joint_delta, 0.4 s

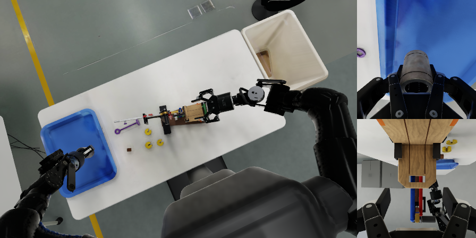R joints 52 -23 -27 54 76 38 -32, 338 -60 146, 15 90 -40, -99 16 -1, 75. L joints -74 45 51 -66 34 -14 -1, 328 478 82, 24 8 -97, -30 95 0, 53. Camera 235 51 926, 11 -4 -99, -33 -94 0

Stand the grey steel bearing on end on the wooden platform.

R500500500500500500500501 L502499500504500500498459
